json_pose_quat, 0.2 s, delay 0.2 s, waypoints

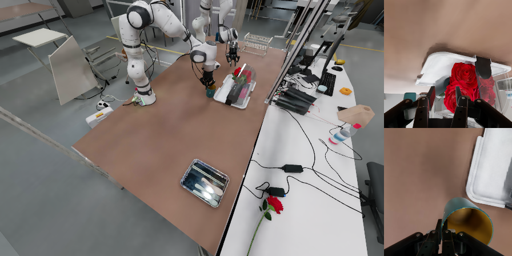R 480 -269 143, 0 1 -100, 97 26 1, 6. L 537 243 117, 39 -72 -57, 88 47 0, 40. Camera 854 -1161 861, -30 51 -80, 87 50 -1
{"right": {"position": [0.480, -0.269, 0.143], "rotation": [0.002, -0.610, -0.792, -0.006], "gripper": 0.006}, "left": {"position": [0.537, 0.243, 0.117], "rotation": [0.397, 0.458, 0.759, -0.237], "gripper": 0.040}}

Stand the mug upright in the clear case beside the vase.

{"right": {"position": [0.536, -0.140, 0.139], "rotation": [0.000, -0.693, -0.721, 0.001], "gripper": 0.000}, "left": {"position": [0.492, 0.303, 0.193], "rotation": [0.423, 0.471, 0.724, -0.275], "gripper": 0.088}}
